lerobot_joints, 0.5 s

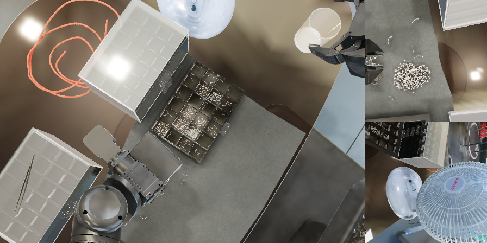R joints 81 -23 -23 -136 -26 4 5, 196 -349 234, 82 10 -56, 14 -99 4, 105. L joints -39 31 -84 -85 121 36 63, 309 83 47, 0 0 -100, -18 -98 0, 13. Camera 234 52 976, 9 -13 -99, -84 -55 0
{"right_j1.pos": 80.9, "right_j2.pos": -22.9, "right_j3.pos": -22.8, "right_j4.pos": -136.4, "right_j5.pos": -26.5, "right_j6.pos": 4.2, "right_j7.pos": 4.5, "right_grip.pos": 100, "left_j1.pos": -39.3, "left_j2.pos": 31.0, "left_j3.pos": -83.6, "left_j4.pos": -85.2, "left_j5.pos": 120.9, "left_j6.pos": 36.5, "left_j7.pos": 63.1, "left_grip.pos": 12}

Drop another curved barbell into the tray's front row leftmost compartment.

{"right_j1.pos": 80.9, "right_j2.pos": -22.9, "right_j3.pos": -22.8, "right_j4.pos": -136.4, "right_j5.pos": -26.5, "right_j6.pos": 4.2, "right_j7.pos": 4.5, "right_grip.pos": 100, "left_j1.pos": -38.9, "left_j2.pos": 30.2, "left_j3.pos": -83.5, "left_j4.pos": -85.7, "left_j5.pos": 121.0, "left_j6.pos": 35.6, "left_j7.pos": 64.3, "left_grip.pos": 0}
